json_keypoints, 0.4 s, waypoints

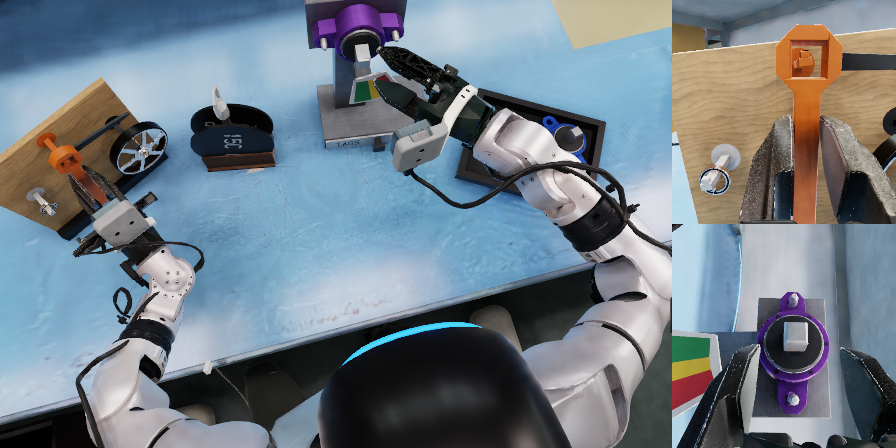R 379 -86 254, 76 64 -7, 10 -1 100, 47. L 377 310 154, 83 47 30, 52 -85 -10, 14. Camera 80 40 720, 27 -6 -96, -23 -97 0
{"right": {"points": [287.4, -163.2, 262.0, 375.8, -85.8, 220.5, 382.3, -86.4, 286.9]}, "left": {"points": [277.1, 253.8, 117.3, 385.3, 295.7, 152.0, 367.8, 324.3, 155.6]}}

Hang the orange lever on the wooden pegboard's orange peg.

{"right": {"points": [287.5, -163.1, 262.1, 375.7, -85.8, 220.1, 382.3, -86.3, 287.4]}, "left": {"points": [288.1, 263.1, 116.6, 392.4, 311.4, 152.7, 381.9, 328.3, 154.8]}}
